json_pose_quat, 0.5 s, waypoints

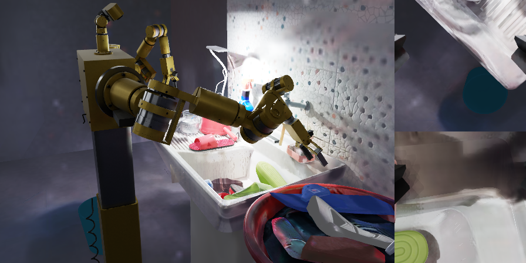R 718 -360 263, 55 -24 -80, -15 -97 19, 91. L 384 518 367, 11 -10 -99, -71 -70 -1, 88. Camera -240 -1392 881, 35 87 -34, 93 -38 0
{"right": {"position": [0.718, -0.360, 0.263], "rotation": [0.113, 0.948, -0.046, 0.294], "gripper": 0.091}, "left": {"position": [0.384, 0.518, 0.367], "rotation": [0.025, 0.920, -0.385, 0.068], "gripper": 0.088}}

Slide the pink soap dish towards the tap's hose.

{"right": {"position": [0.704, -0.366, 0.276], "rotation": [0.111, 0.947, -0.046, 0.298]}, "left": {"position": [0.384, 0.516, 0.369], "rotation": [0.026, 0.919, -0.386, 0.071], "gripper": 0.090}}
